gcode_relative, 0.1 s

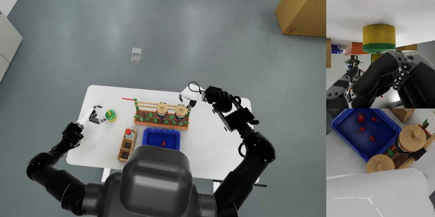R 479 -122 270, -28 30 -91, 72 70 1, 36, tips -37 129 190, -36 186 197, -41 131 146, -61 134 136, -82 139 129. L 470 353 78, 40 -84 -35, 91 42 2, 77, tips 51 94 184, 52 201 192, 56 125 144, 76 130 135, 97 134 126. Camera -5 -34 1180, 44 2 -90, 8 -100 2

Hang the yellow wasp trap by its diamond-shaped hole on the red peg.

T1 G91 G1 X0.0 Y0.0 Z0.0 A0.0 B0.0 C0.0 S40.3
T2 G91 G1 X-0.5 Y0.1 Z-0.4 A-0.3 B-0.2 C0.1 S82.1
